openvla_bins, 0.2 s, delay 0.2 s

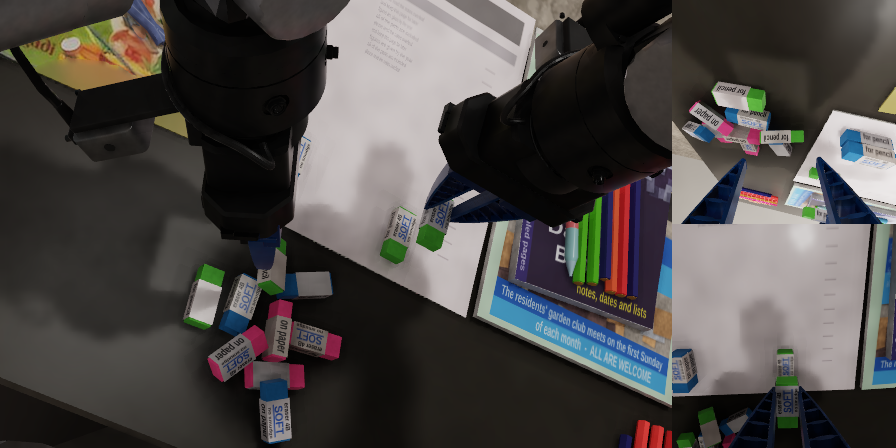R 84 -13 820, -48 27 83, 83 45 34, 17. L -47 -1 754, -3 55 84, 4 -84 55, 54. Camera 708, 49 -27 -83

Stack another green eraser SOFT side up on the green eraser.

122 129 137 130 128 127 27 129 134 138 128 129 126 137
